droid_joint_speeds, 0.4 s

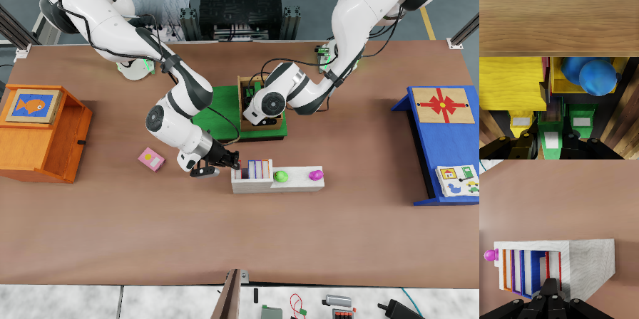R joints 19 33 22 -91 23 148 20, 601 8 226, 12 56 -82, 1 -82 -57, 0. L joints -7 25 -41 -114 -13 110 -46, 274 99 153, -57 -6 -82, 7 -100 3, 25. Camera 853 32 1049, -32 -1 -95, 0 100 -1

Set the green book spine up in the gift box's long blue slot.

[0.00, 0.00, 0.00, 0.00, 0.00, 0.00, 0.00, 1.00, -0.01, 0.00, 0.00, 0.00, 0.00, 0.01, 0.00, 1.00]
